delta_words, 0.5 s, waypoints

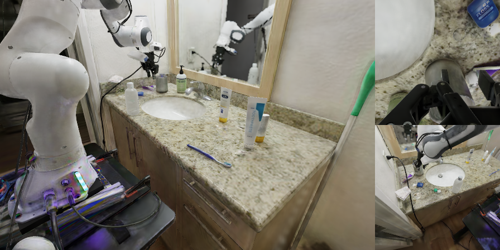R -228 263 1204, 4 96 27, -79 -14 60, 45. Camera 386, 0 45 89, 100 -1 0

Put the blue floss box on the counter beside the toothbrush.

R left 57 down 32 near 9 tipnear 11 cw 25 tipleft 6 open 21
